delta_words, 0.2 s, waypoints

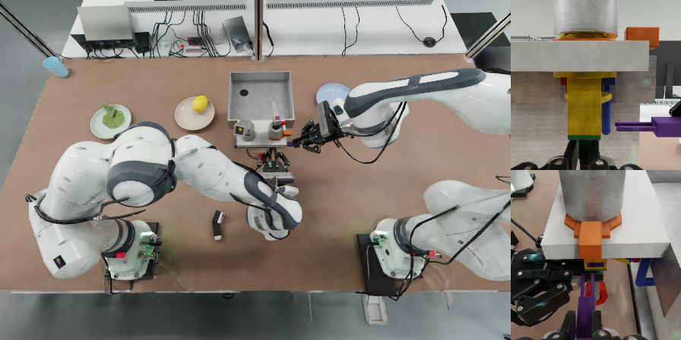R 152 733 385, -75 67 -2, -4 -1 100, 15. L 63 770 387, -2 -5 100, 100 0 2, 10. Camera 937, -1 94 35, 100 1 0

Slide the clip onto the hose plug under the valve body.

R left 7 up 2 away 7 tipaway 1 cw 1 tipleft 1 close 15 L right 1 up 7 away 1 tipaway 1 close 10
